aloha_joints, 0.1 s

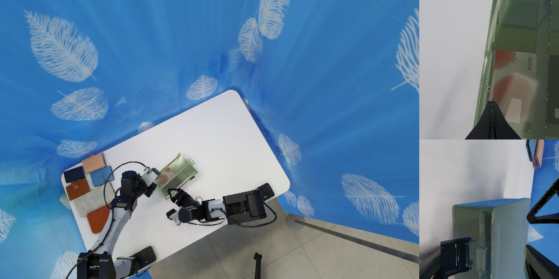R joints 74 99 28 33 34 -58, 191 14 43, 72 46 -52, 50 16 85, 69. L joints -32 96 50 -12 19 29, 301 61 61, 26 -54 -80, -91 -41 -2, 0. Camera 106 -144 1192, 20 -9 -97, -46 -89 -1
[-0.554, 1.680, 0.880, -0.208, 0.333, 0.512, 0.00, 1.294, 1.734, 0.488, 0.567, 0.598, -1.009, 0.70]

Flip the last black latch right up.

[-0.553, 1.696, 0.852, -0.226, 0.323, 0.516, 0.00, 1.298, 1.727, 0.486, 0.570, 0.608, -1.008, 0.71]
